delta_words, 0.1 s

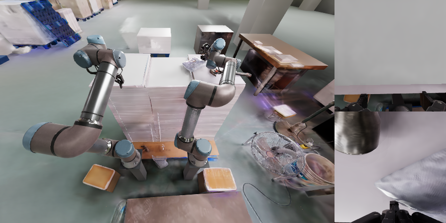R 367 510 1106, -1 69 72, -100 1 -2, 0. L -367 516 666, -1 100 0, 100 1 2, 88. Camera 567, 1 75 66, 100 -1 0

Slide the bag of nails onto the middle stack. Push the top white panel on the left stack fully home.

R left 20 down 1 near 15 tipaway 0 open 1 L left 1 up 1 away 26 tipaway 0 close 1
